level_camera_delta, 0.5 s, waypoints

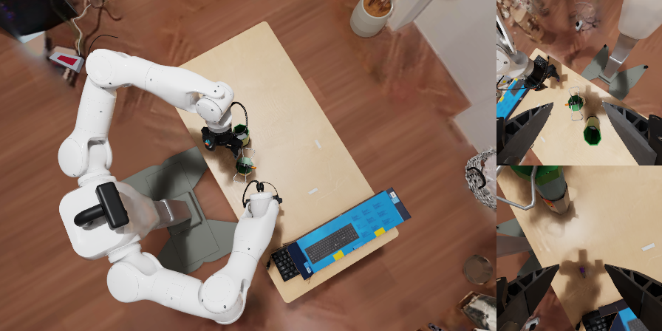R 62 1279 24, 5 99 11, 99 -6 14, 78. L -79 1064 192, 4 90 -43, -89 23 40, 82. Camera 1407, 0 99 14, 100 0 0

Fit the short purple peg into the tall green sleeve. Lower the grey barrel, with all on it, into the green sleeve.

R516575454488471504499 L536570472528535495501
